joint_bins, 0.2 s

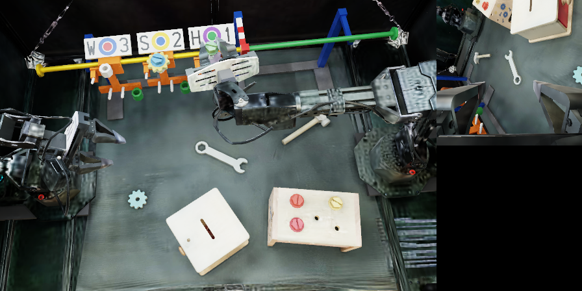R joints -1 15 -11 -72 75 -89, 202 19 337, 92 23 -32, 23 -97 -2, 25. L joints -4 -63 53 -1 48 63, -9 246 260, -7 -80 -60, -42 57 -71, 62. Camera -309 23 1003, 37 -1 -93, -6 -100 -2

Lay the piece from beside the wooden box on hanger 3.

128 128 130 128 127 128 0 127 128 128 130 128 126 251
